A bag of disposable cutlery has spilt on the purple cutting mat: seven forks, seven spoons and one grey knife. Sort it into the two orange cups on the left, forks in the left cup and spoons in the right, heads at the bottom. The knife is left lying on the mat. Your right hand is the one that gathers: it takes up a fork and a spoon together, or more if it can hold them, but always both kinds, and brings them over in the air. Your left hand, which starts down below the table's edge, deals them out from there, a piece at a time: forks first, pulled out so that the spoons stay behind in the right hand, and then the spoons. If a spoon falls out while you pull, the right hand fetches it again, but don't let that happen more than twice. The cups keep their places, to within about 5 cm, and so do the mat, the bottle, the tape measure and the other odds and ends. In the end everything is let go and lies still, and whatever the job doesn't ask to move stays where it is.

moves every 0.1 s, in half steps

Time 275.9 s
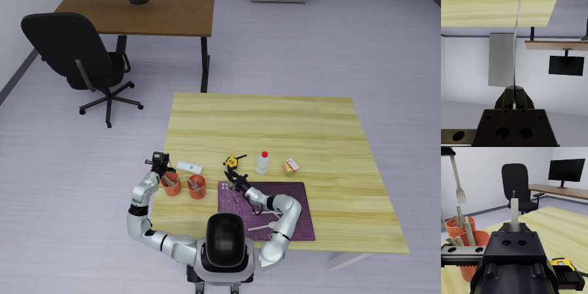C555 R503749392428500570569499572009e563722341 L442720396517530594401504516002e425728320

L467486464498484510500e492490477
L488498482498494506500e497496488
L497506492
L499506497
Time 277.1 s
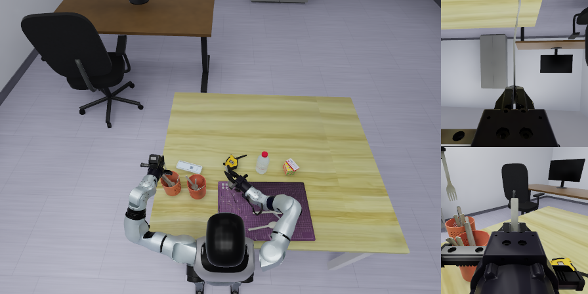C555 R503749392428500569569499572009e563722341 L439719392511531594401500511002e424727317

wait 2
L498510504e500506500
L493534517499496497500e501518498
L487566529499494497500e500534496
L484594537501492498500e502550490
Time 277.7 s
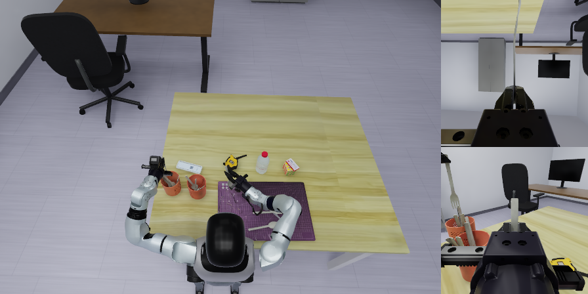C555 R503749392428500570569499572009e563722341 L437728395509534593400503509002e424731316

L487612531503494499500e503560482
L493616521507498503500e505564474
L502610505510504507500e507562464
L512592492512508507500e508554462
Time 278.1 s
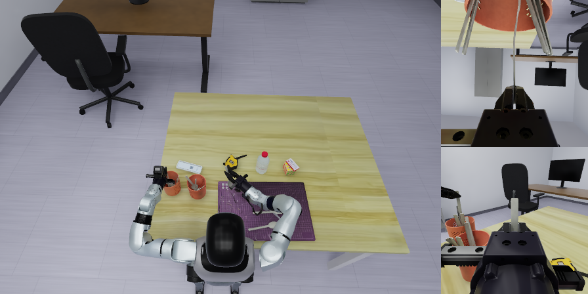C555 R503749392428500570569499572009e563722341 L436752397508536593400504507002e425742311

L515568485512508507500e509540465
L516536487510508507500e507526475
L512508497509506504500e503512488
L508494501507504503500
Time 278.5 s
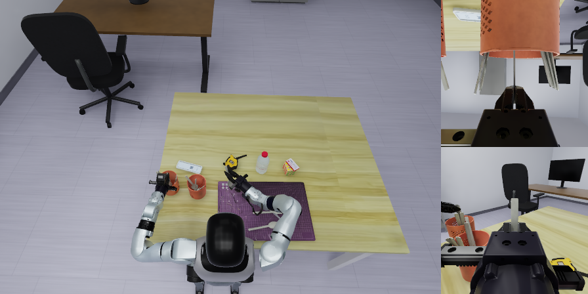C555 R503749392428500570569499572009e563722341 L437760395510532594401501510002e426746307

L504494500
L503496499
L503496499
L504494502
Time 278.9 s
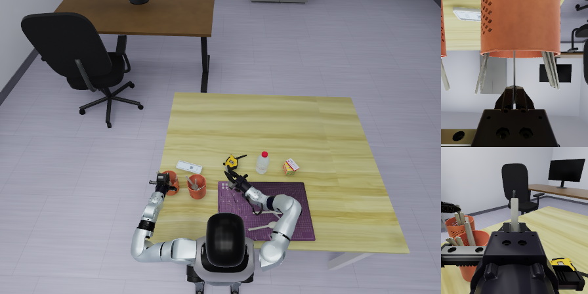C555 R503749392428500570569499572009e563722341 L437760395510532594401500511002e426747307

L502496501
hold
hold
hold
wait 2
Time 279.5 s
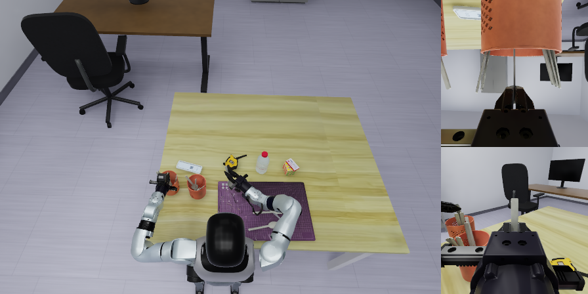C555 R503749392428500570569499572009e563722341 L438760395511531595401500511002e426747307

L500500500500498500540
L500500500500500500540
L500500500498500499540
L500500500498500499525
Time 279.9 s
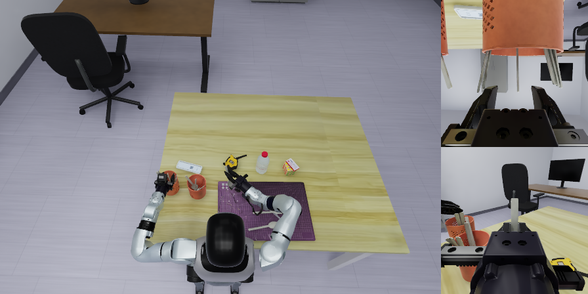C555 R503749392428500570569499572009e563722341 L438760395511531594401500512048e426747307

L498500499498498499512
hold
hold
hold
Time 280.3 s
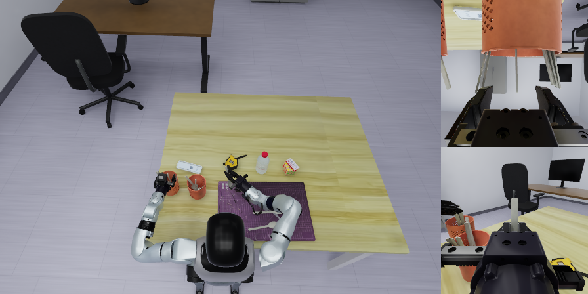C555 R503749392428500570569499572009e563722341 L438760395510531594401500511056e426747307

hold
hold
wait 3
L507498503501502498500e501502503
L527494509502510496500e502502512
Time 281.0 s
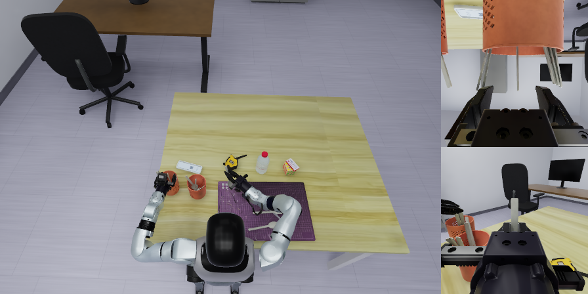C555 R503749392428500569569499572009e563722341 L438758395511530595401500512056e426747308

L555490515501520494500e505502524
L584490518499530491500e508504536
L608488518498538490500e513502547
L627482513498546490500e516498555
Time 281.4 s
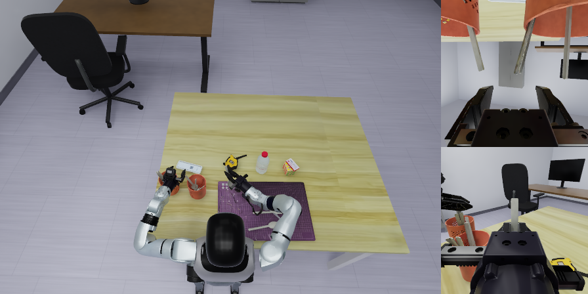C555 R503749392428500570569499572009e563722341 L454753399530526592405504530056e427746314

L642478504497552492500e518492560
L648474494495556496500e521486563
L647472482496558500500e523480562
L640476473494556504500e524474560
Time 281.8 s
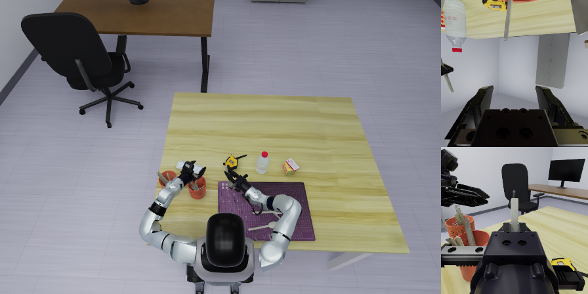C555 R503749392428500570569499572009e563722341 L480744399559524577420504560056e431743325

L626480465494552508500e525472554
L609486459495546511500e523472547
L588492461495540511500e521474537
L566496467496530509500e519478528
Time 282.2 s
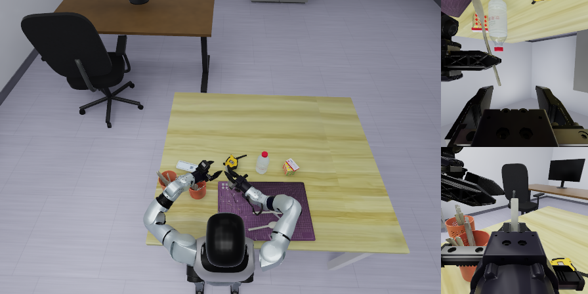C555 R503749392428500570569499572009e563722341 L498739392576528559439500579056e435738333

L542500477495520507500e512486518
L520506489497510503500e507496509
L510504496
L507502499
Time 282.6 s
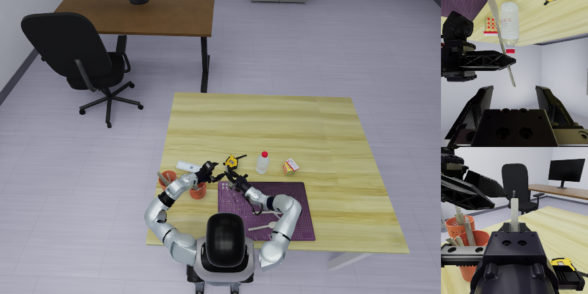C555 R503749392428500570569499572009e563722341 L501739390579531553444500583056e436736335

L506502501
L506500501
L506500501
hold
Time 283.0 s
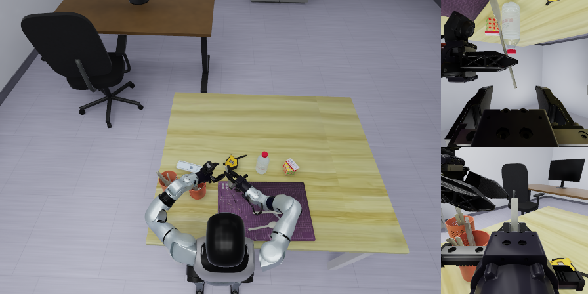C555 R503749392428500570569499572009e563722341 L502740390579531553444500583056e436737335

hold
hold
L513506510e511504509
L537518526e532510527
L545524532e539512530
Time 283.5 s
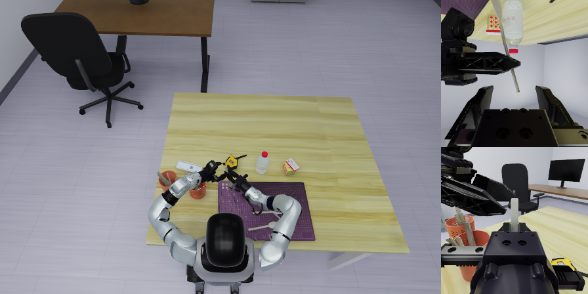C555 R503749392428500570569499572009e563722341 L507741392581530551446501584056e439737337

L524520525e525508517
L503512514
L498504506
hold
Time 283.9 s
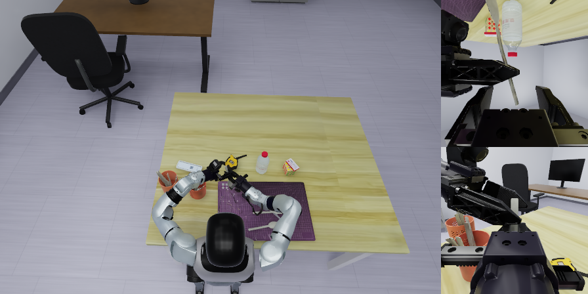C555 R503749392428500570569499572009e563722341 L508743394580531552445501584056e442738339

hold
hold
L500500500500500500460
L500500500500500500460
L500500500500500500460
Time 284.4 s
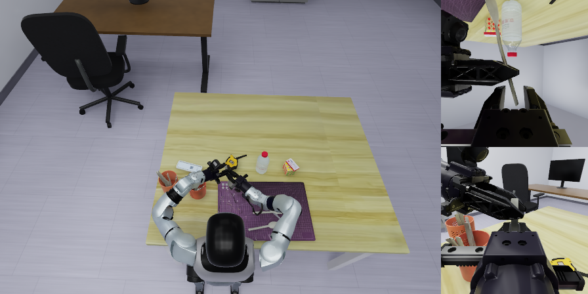C555 R503749392428500570570499572009e563722341 L509743394580531552445500584016e442738340

L500500500500500500477
L500500500500500500493
L494500504
L493500506
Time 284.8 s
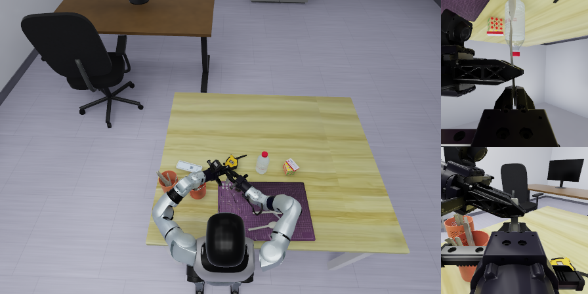C555 R504749392429500570570499571009e563722341 L509743393581530551447501585003e442739340

L493500506
L494500504
L495500502
L497500503
L497500503
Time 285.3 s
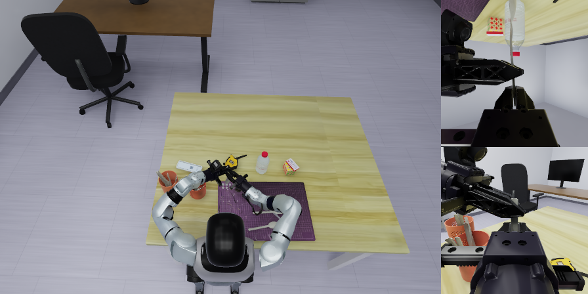C555 R504749392428500570570499572009e563722341 L509743393581530551447501585002e442738340

L497500503
L497500503
L497500503
L497500503
L497500503
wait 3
R500500500500500500521
R500500500500500500521
R501500503500500500512 L508498492
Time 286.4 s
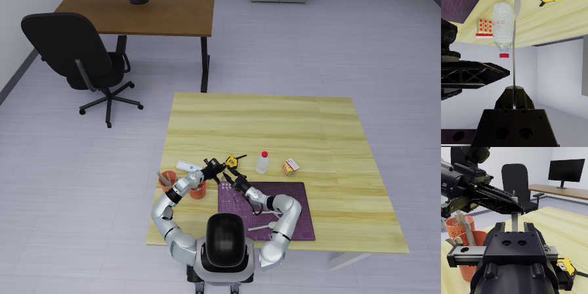C555 R503748392428500569569499572028e563722341 L506743396577532556441499581002e441738339

L520498483499510497500
L517498486499508497500
L513498490499506497500
L507500494
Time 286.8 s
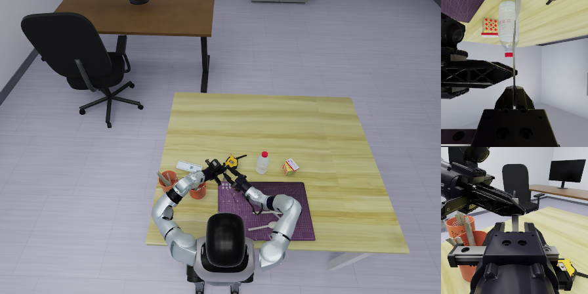C555 R503748392428500569569498572029e564722340 L508743395579531553444500583002e441738339

R527500488496506505500 L503500497
R555498473493512510500 L503500497
R543500471492508509500
R525504487487510514500
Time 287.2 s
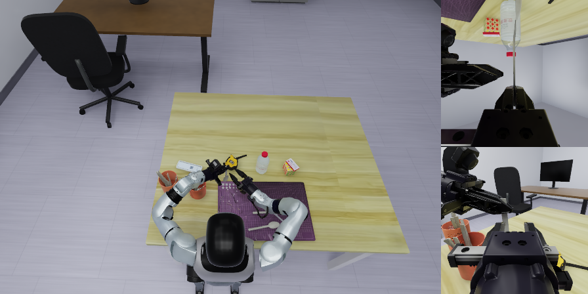C555 R511747390433499574574504567029e568721338 L508743394579531553445500583002e442738339

R522502509482520521500
R535500526478530526500
R537498526477532527500
R539504525476532527500
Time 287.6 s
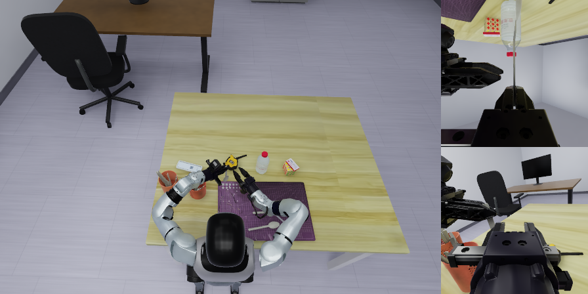C555 R515747393444499583581519555029e569722337 L508743394579531553445500583002e442738339

R541508522475530528500
R542512518475530528500
R541516515476530527500
R538520512474530526500
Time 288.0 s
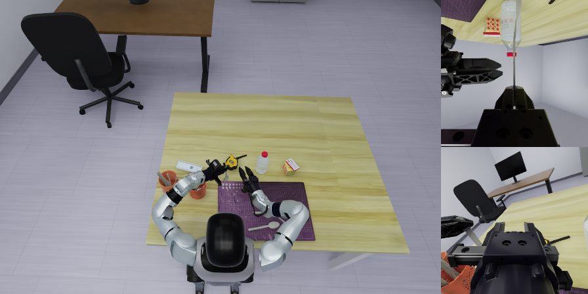C555 R523749398463505593586540532029e570724336 L508743394579531553445500583002e442738339

R539524510472530525500
R542528505470530524500
R540532502471528522500
R536536496471528522500
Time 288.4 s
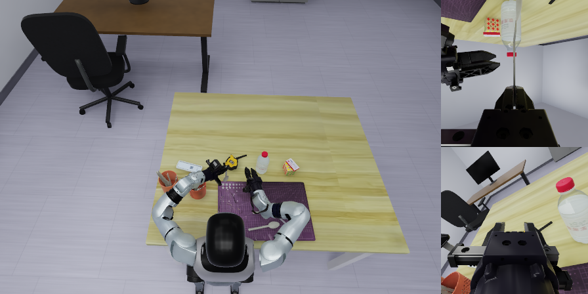C555 R531753399479517596583555508029e571725336 L508743394579531553445500583002e442738339

R534538493471528522500
R532540485468528523500
R531542483469526522500
R527546477467526521500
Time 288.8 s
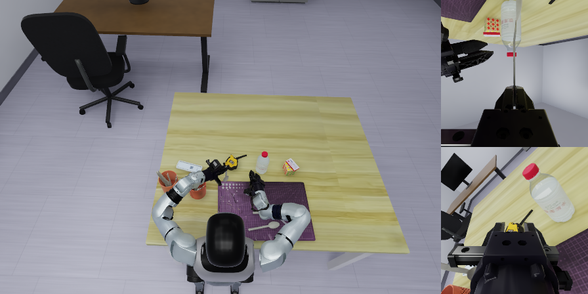C555 R537760397493533594575564483029e572727335 L508743394579531553445500583002e442738339

R525548476467526521500
R521548470465524520500
R521548466465524520500
R515548459464522519500
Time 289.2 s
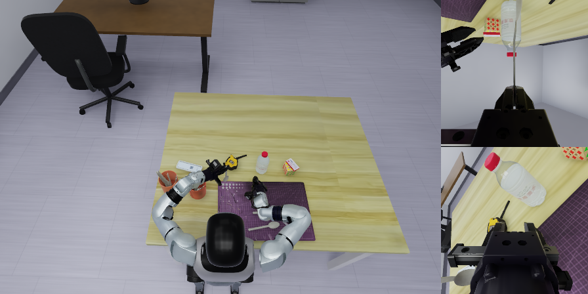C555 R542768393503551586562566458029e573728334 L508743394579531553445500583002e442738339

R513550455464522517500
R510548450462520517500
R508548447462520517500
R502546440461518516500
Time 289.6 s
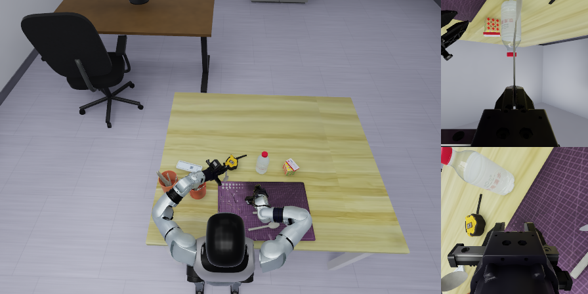C555 R545777385508570571549560436029e574730333 L508743394579531553445500583002e442738339

R499546436461518516500
R497542431459518515500
R496540429459518515500
R493536425459516515500
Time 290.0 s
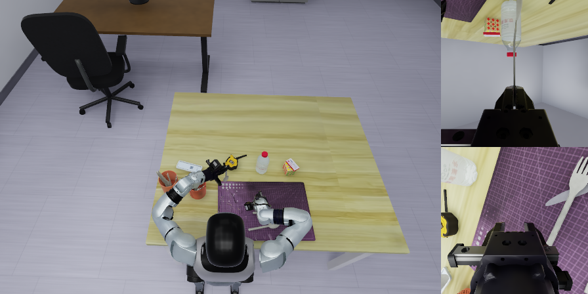C555 R545784374509585551535545418029e575732332 L508743394579531553445500583002e442738339

R492534421457514514500
R490530417458512512500
R487526414456512512500
R486520416459510511500
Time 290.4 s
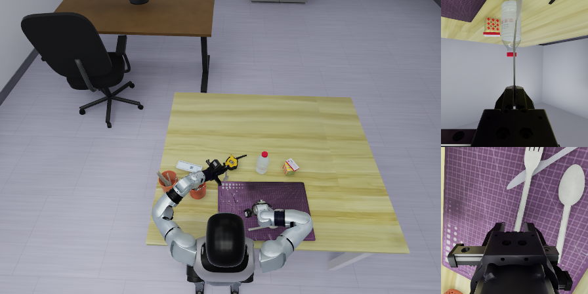C555 R544789360506596528525525406029e576733331 L508743394579531553445500583002e442738339

R486514425463508510500
R487510434470506509500
R492506457481502505500
R493504465486500503500
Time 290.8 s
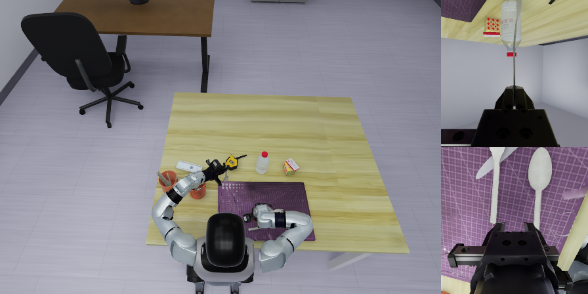C555 R542790352503599513520512403029e576734330 L508743394579531553445500583002e442738339

R495504465486500503500
R493502465485500504500
R493504466486500503500
R495502472486500503500
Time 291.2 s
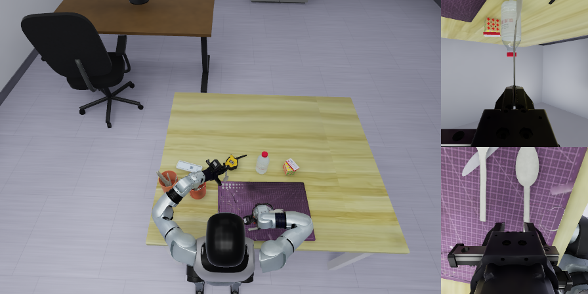C555 R542790348502600506518506402029e576734330 L508743394579531553445500583001e442738339

R494504473488500503500e499496502
R494504473488500503500
R495504472488500502500
R497504477491498501500
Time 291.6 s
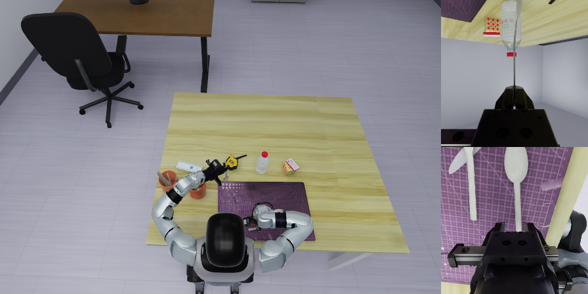C555 R542790344501600500516500401029e576734330 L508743394579531553445500583001e442738339

R496502485
R496502490
R496502490
R495502491
R497502492
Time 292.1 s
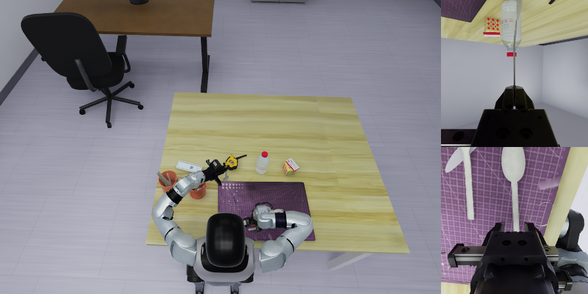C555 R541790344501600499517499401029e576734330 L508743394579531553445500583001e442738339

R499502493
R498502495
R500502496
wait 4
L500488500
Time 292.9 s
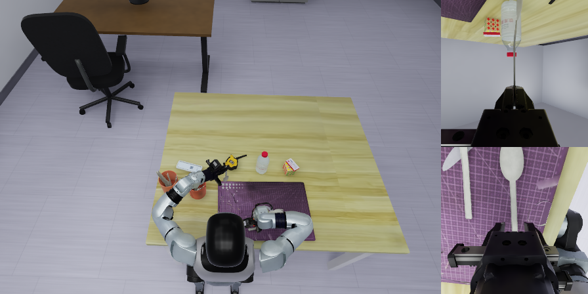C555 R541790343501600498518498402029e576734330 L508743394579531552445500583001e442738340

L500476500
L500466500
L497462503
L494464504
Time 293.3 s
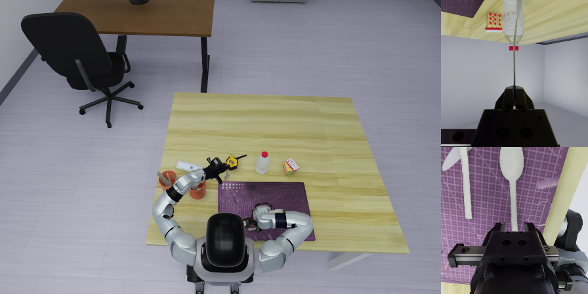C555 R541790343501600498518498402029e576734330 L509738394580531551446500584001e442735341

L492466503
L494466504
L494466504
L494478504
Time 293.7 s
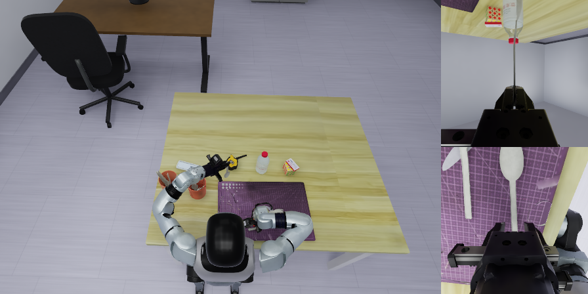C555 R541790343501600498518498402029e576734330 L509732394580531552446500584001e443732342

L494490504
L494496504
L494496504
L494494504
L494494504
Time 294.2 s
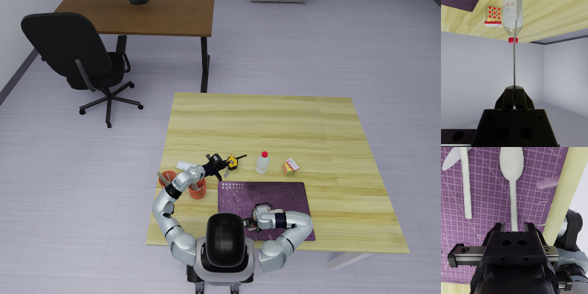C555 R541790343501600498518498402029e576734330 L509732394580531552445500584001e443732342

L497496503
hold
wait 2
L487496501499496497500e493500495
L455490505498488495500e477500484
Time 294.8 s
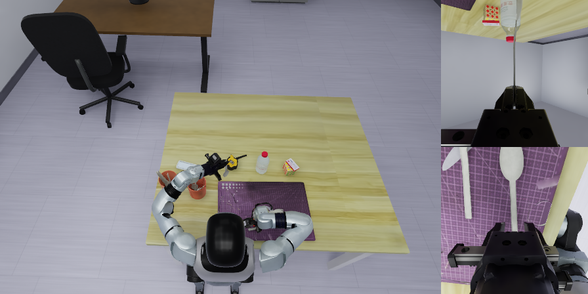C555 R541790343501600498518498402029e576734330 L507731395579530554443501582001e441731341

L413480504497478492500e457498464
L385472494497470492500e442494447
L373464481498466495500e439488435
L382462465498470499500e444480428
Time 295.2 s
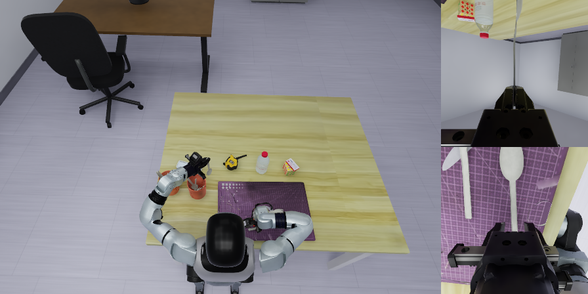C555 R541790343501600498518498402029e576734330 L485726394566530569427504569002e432730332

L403464457501474503500e455476431
L431472458501480507500e468478443
L463482469502490505500e482484462
L486492483e492492483
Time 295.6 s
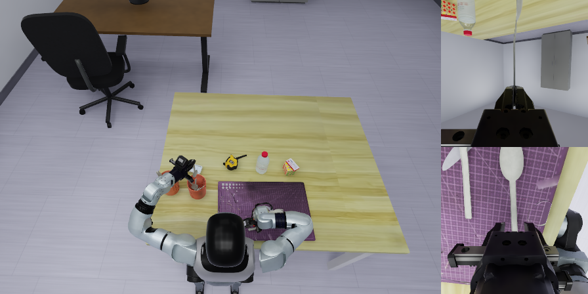C555 R541790343501600498518498402029e576734330 L472721389557530577420500559002e426726322

L496504494
L500506500
L500508500
L499508502
L500510500
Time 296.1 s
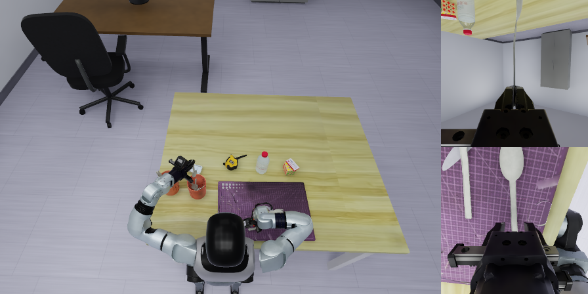C555 R541790343501600498518498402029e576734330 L472720388557530577420500559002e426726322

L500508500
L500506500
hold
hold
L498508506e500502500
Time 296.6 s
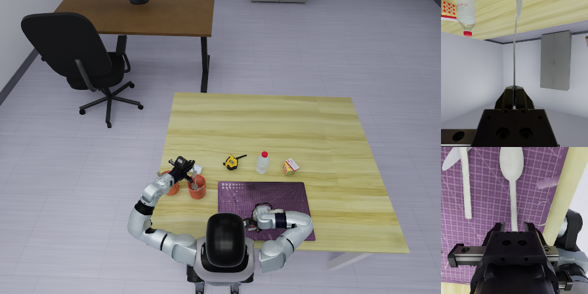C555 R541790343501600498518498402029e576734330 L472721388557530577419500559002e425726322

L495530517498496499500e500514500
L489558530496494498500e499528497
L484586537498492499500e499542493
L486604533502494501500e500550485
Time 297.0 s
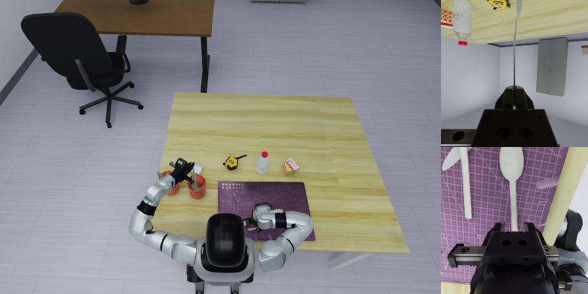C555 R541790343501600498518498402029e576734330 L470734392555533577418505556002e425731321

L491610520507498503500e499554478
L501604503511502505500e501552472
L507592488511506505500e502546470
L512568481511508505500e502536475
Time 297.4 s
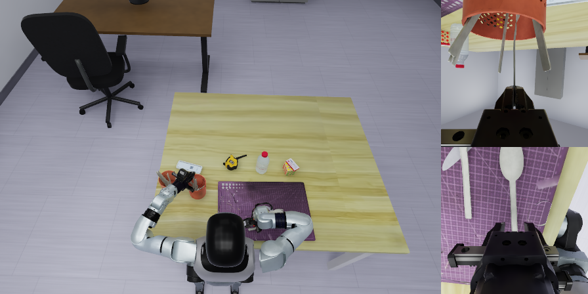C555 R541790343501600498518498402029e576734330 L470755392554533577418504556002e426740316

L511540485509508504500e501522483
L508512492507506503500e501508494
L505500498505504504500
L503498499
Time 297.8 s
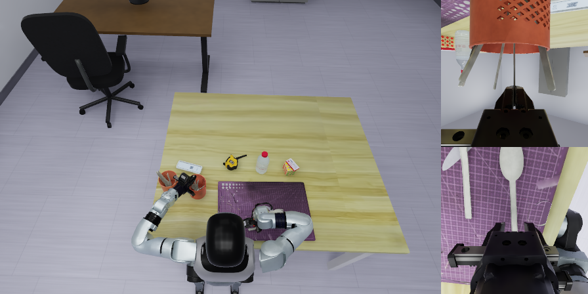C555 R541790343501600498518498402029e576734330 L471759391556531577419502559002e426743314

hold
L501496498
L501496498
L503496499
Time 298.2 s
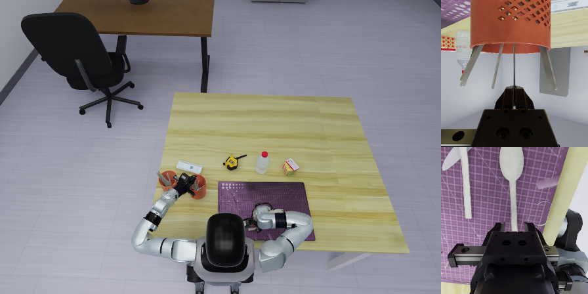C555 R541790343501600498518498402029e576734330 L471758391556531577419501559002e426743314

hold
hold
hold
hold
R500508500
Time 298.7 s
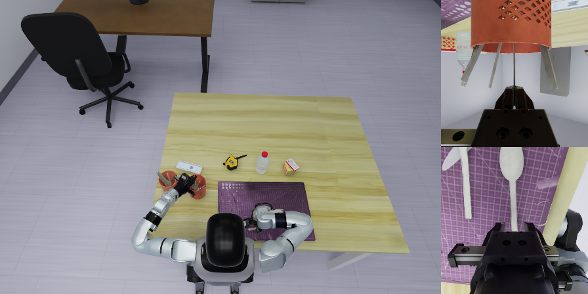C555 R541790343501600498518498402029e576734330 L471758391556531576419500559002e426743314

R500516500
R502520501
R502518505
R503518508
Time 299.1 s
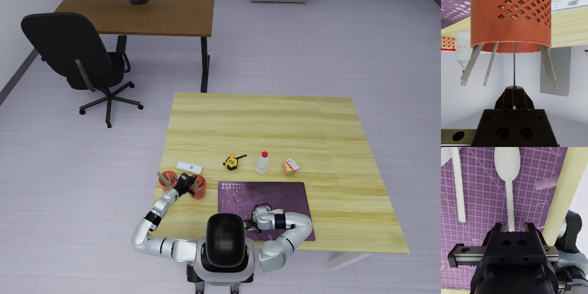C555 R541794342501600497517497402029e576736329 L471758391556531576419500559002e426743314

R501518507
R501516507
R501510507
R501506507
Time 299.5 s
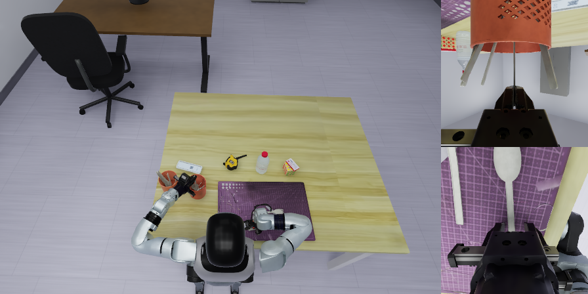C555 R541795342501600497517496402029e576737329 L471758391556531576419500559002e426743314

R502504505
R502504505
R500504504
R500504504
R502504505
R502504505
R500504504
R502504505
R502504505
R500504504
R500504504
R502504505504500500471 L500500500501500498540
R502502505504500500471 L500500500500500500540
R503502497498500499484 L498500499500500500540
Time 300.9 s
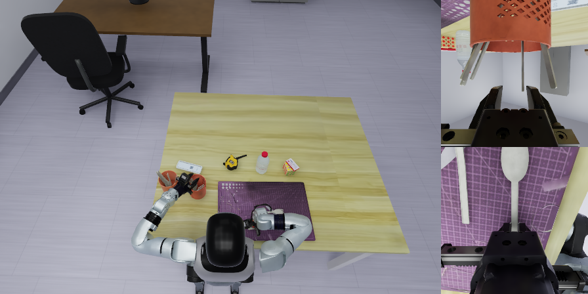C555 R541796344500600500518500402008e576737329 L471758391556531577419500559038e426743314

R502502494496500498492 L498502499498500499525
R502502494496500498492 L500502500498500499512
R504502495496502498492
R502502494
